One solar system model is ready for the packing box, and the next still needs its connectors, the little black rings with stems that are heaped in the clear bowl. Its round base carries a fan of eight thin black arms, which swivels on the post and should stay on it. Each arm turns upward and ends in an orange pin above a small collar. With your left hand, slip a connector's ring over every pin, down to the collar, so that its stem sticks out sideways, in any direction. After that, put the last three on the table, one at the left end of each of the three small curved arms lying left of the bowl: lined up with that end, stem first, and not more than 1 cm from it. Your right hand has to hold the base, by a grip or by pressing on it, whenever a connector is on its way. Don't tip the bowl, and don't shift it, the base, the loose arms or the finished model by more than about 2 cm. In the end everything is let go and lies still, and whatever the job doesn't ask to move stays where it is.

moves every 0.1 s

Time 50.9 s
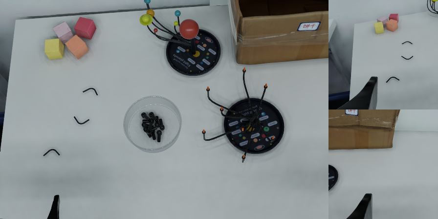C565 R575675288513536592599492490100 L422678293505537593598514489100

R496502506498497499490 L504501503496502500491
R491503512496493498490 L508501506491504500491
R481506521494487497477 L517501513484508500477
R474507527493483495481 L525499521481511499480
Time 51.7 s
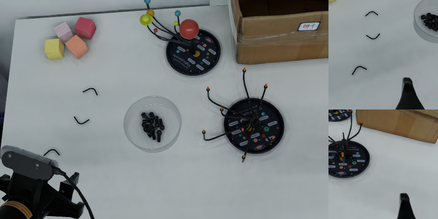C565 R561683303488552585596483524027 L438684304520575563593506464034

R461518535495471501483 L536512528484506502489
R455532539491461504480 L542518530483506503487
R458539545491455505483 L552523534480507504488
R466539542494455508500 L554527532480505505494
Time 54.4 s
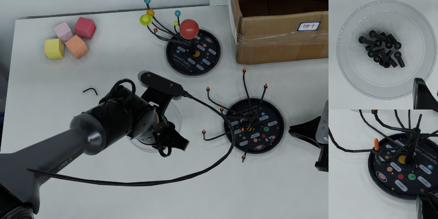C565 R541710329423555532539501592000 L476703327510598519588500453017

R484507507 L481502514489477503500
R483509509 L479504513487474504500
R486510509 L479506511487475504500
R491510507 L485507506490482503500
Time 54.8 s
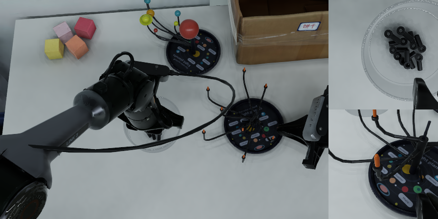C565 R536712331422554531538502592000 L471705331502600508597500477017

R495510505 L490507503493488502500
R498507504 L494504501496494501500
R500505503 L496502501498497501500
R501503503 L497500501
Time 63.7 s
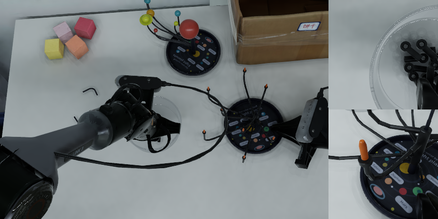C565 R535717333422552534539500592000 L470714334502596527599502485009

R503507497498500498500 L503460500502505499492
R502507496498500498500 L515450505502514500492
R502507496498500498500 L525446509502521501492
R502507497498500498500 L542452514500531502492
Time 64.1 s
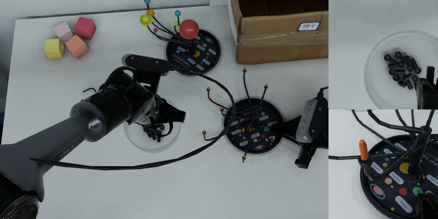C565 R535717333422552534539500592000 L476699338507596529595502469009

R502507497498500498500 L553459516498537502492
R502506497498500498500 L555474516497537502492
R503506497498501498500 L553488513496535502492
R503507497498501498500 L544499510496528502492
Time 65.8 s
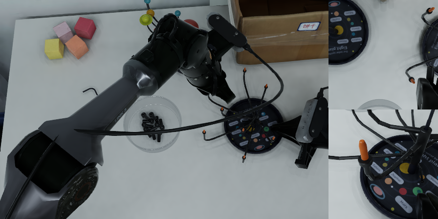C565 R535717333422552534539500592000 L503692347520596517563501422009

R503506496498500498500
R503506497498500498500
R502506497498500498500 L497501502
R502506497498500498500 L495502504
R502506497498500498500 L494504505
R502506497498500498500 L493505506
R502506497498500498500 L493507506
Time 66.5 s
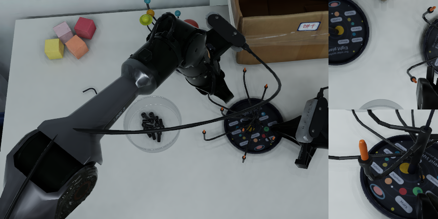C565 R535717333422552534539500592000 L502692348521596517562500422009

R503506497498500498500 L494509506
R503505497498501498500 L496509505
R502505497498500498500 L497509504
R502506497498500498500 L498508503
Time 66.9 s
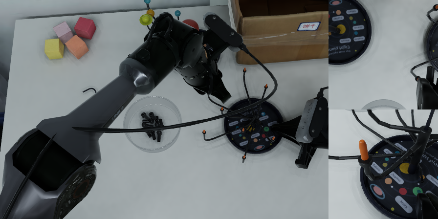C565 R535717333422552534539500592000 L502694348521596517562500422009

R502505497498500498500 L498507503
R502505497498500498500 L498506503
R503505497498501498500 L498505503
R503505497498501498500 L498505503
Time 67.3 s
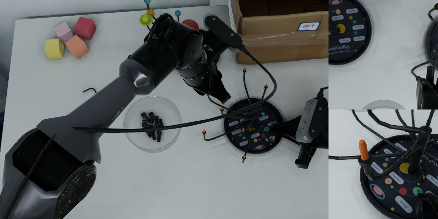C565 R535717333422552534539500592000 L501694348521596517562500422009

R503505497498500498500 L498504503
R502506496498500498500 L499503502
R502505496498500498500 L500502501
R502505497498500498500
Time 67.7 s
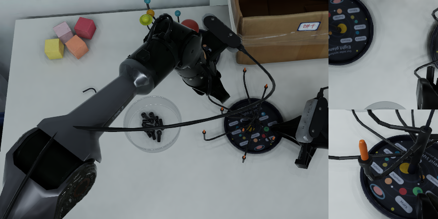C565 R535717333422552534539500592000 L501695349521596517563500422009

R502505497498500498500
R502505497498500498500
R503505497498500498500
R503505497498501498500 L500501500
R502505497498500498500 L500502500
R502505497498500498500 L499503500
R502505497498500498500 L499504500
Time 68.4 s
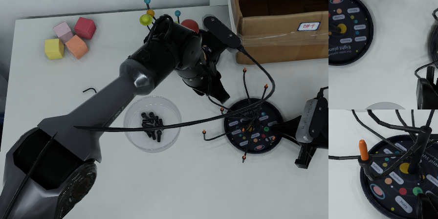C565 R534717333422552534539500592000 L501696349521596517563500422009

R503505497498500498500 L500506500
R503505497498500498500 L500506500
R502505497498500498500 L500506500
R502505497498500498500 L500506500
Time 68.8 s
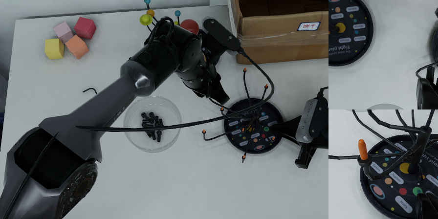C565 R534717333422552534539500592000 L501698349521596517563500422009

R502505497498500498500 L500505500
R502505497498500498500 L500504500
R502505497498500498500 L500502500
R502505497498500498500
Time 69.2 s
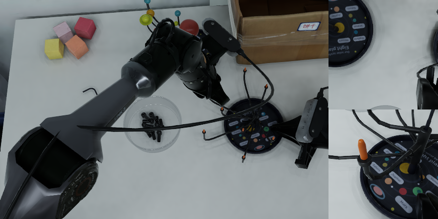C565 R534717333422552534539500592000 L501699349521596517563500422009

R503505497498500498500
R503505497498501498500
R502505497498500498500
R502505497498500498500
R502505497498500498500
R503505497498500498500
R503505497498500498500 L499500500500500500514
R502505497498500498500 L499500500500500500511
R502505497498500498500 L499493500500500500507
R502505497498500498500 L500485500
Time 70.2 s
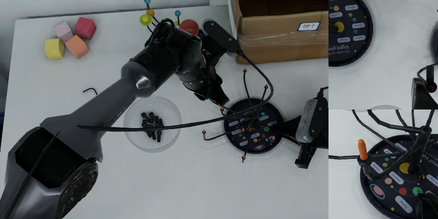C565 R534717333422552534539500592000 L501699349521596517563500422019

R502505497498500498500 L490480495500502500500
R502505497498500498500 L479476490500503500500
R503505497498500498500 L462482482500507499494
R503505497498500498500 L449489476500510498494
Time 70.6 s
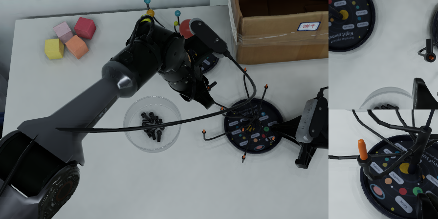C565 R534717333422552534539500592000 L495694346521597515560500420017

R502505497498500498500 L442501474503513497500
R502505497498500498500 L440507474506515496500
R502505497498500498500 L447515478506513497500
R502506497498500498500 L455520482506511499500
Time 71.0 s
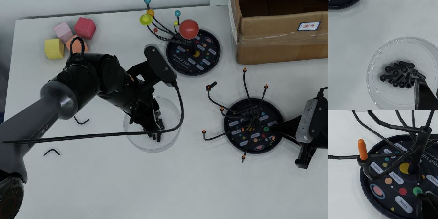C565 R534717333422552534539500592000 L474698337527596512548498412014

R502505497498500498500 L469524488504508500500
R503505497498500498500 L480525492502506501500
R503506497498501498500 L491518497500504501500
R502506497498500498500 L496515499499503501500
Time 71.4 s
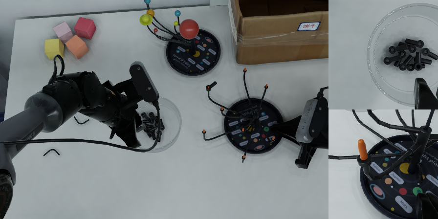C565 R534717333422552534539500592000 L465706334527595513540500409014

R502506497498500498500 L499510499
R502506496498500498500 L500505499
R503506497498500498500 L500502499
R502506497498500498500
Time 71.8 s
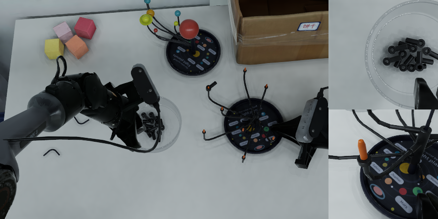C565 R534717333422552534539500592000 L465708333527596512539500408014

R502506497498500498500
R502506497498500498500
R503506497498500498500
R503506497498500498500
R502506497498500498500 L503503500
R502506497498500498500 L506506501499500501500
R502506497498500498500 L508509503
R502506497498500498500 L510509505500500502500
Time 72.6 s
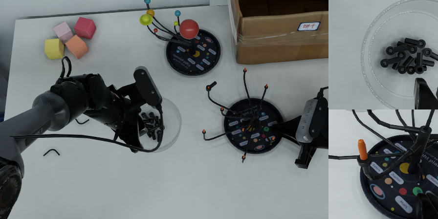C565 R534717333422552534539500592000 L466710333527596510540498408014

R502506497498500498500 L509509505
R503506497498500498500 L507508505
R503506497498500498500 L505510504
R502506497498500498500 L503511504
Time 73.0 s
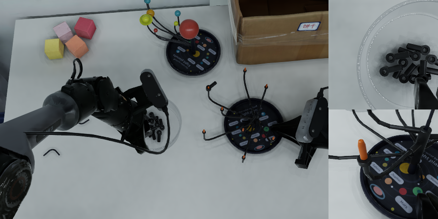C565 R534717333422552534539500592000 L467714334525596510540499408014

R502506497498500498500 L503507504
R502506497498500498500 L503503502
R502506497498500498500 L503500501
R502506497498500498500 L503499501
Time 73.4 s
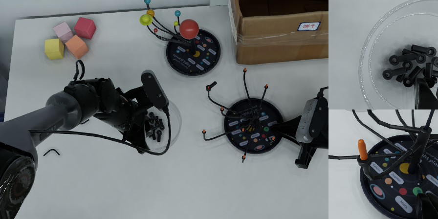C565 R534717333422552534539500592000 L467716334525596510540500408014

R503506497498500498500 L503499500
R503506497498500498500 L503499500
R502506497498500498500 L503499500
R502506497498500498500 L502499500
R502506497498500498500
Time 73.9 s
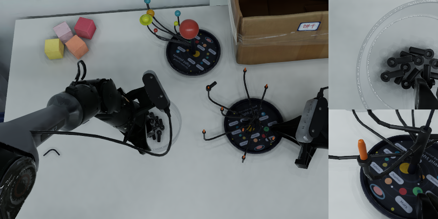C565 R534717333422552534539500592000 L468716334525596510539500408014

R502506497498500498500
R502506497498500498500
R503506497498500498500 L500501501
R503506497498500498500 L500503501
R502506497498500498500 L500504501
R502506497498500498500 L500505500
R502506497498500498500 L500504500
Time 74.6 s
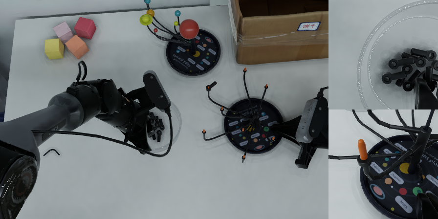C565 R534717333422552534539500592000 L468717335525596511540500408014

R502506497498500498500 L500503500
R502506497498500498500 L499502499
R503506497498500498500
R503506497498500498500
R502506497498500498500
R502506497498500498500
R502506497498500498500
R502506497498500498500
R502506497498500498500 L499502500
R503506497498500498500 L500502499
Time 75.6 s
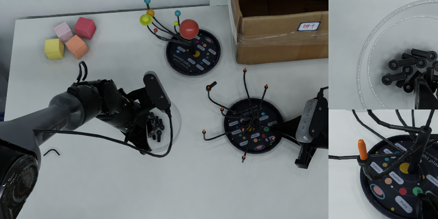C565 R534717333422552534539500592000 L468717335525596511539500408014

R503506497498500498500
R502505497498500498500
R502505497498500498500
R502506497498500498500
R502506497498500498500
R502506497498500498500
R503505497498500498500
R503505497498500498500
R502506497498500498500 L500500500500500500486
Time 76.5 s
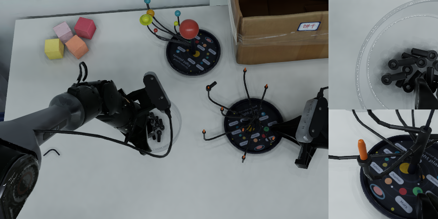C565 R534717333422552534539500592000 L468718335525596511539500408012

R502506497498500498500 L500500500500500500486
R502505497498500498500 L500500500500500500492
R502505497498500498500 L500500500500500500492
R502506497498500498500 L500500500500500500492
R503505497498500498500
R503505497498500498500
R502506497498500498500
R502505497498500498500
R502505497498500498500
R502505497498500498500
R502505497498500498500
R502506497498500498500
R503506497498500498500 L500493500
R503505497498500498500 L500485500
R502505497498500498500 L502472499501501499492
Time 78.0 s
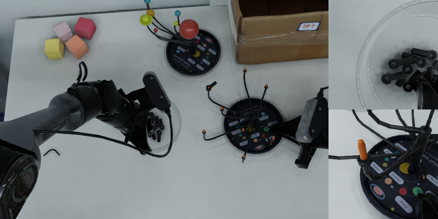C565 R534717333422552534539500592000 L468717334525596511540500408009

R502505497498500498500 L505458500504502498492
R502505497498500498500 L519448498506506497492
R502505497498500498500 L532444495506510497492
R502505497498500498500 L549449490504515497492
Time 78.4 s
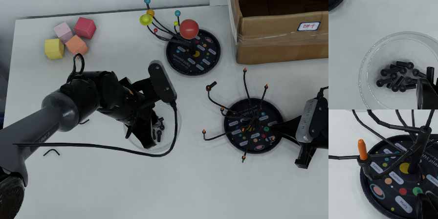C565 R534717333422552534539500592000 L475702334529595514534503406009

R503505497498500498500 L558455487502517498492
R503505497498500498500 L564465484501518500492
R502506497498500498500 L567472483499518501492
R502505497498500498500 L567483482498518503492
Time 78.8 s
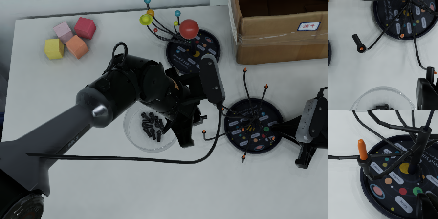C565 R534717333422552534539500592000 L495691329534594509516504401009

R502505497498500498500 L567489482498517503492
R502505497498500498500 L562494484499515503492
R502505497498500498500 L557497485500513503492
R502505497498500498500 L545501488501510502492
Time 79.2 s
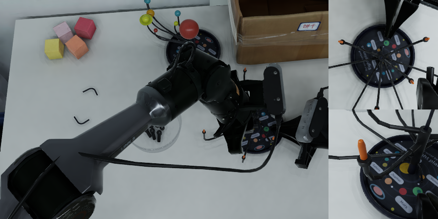C565 R534717333422552534539500592000 L520690323533594501495503400009

R503505497498500498500 L536504491501507502492
R503506497498500498500 L522505495500504502492
R502506497498500498500 L513506498500503502492
R502505497498500498500 L504502499
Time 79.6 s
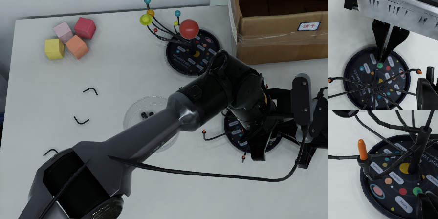C565 R534717333422552534539500592000 L528693321532595499490502401009

R502505497498500498500 L501499500
R502506497498500498500 L499497501
R502506497498500498500 L499496501
R503505497498500498500 L499496501
R503506497498500498500 L499496501
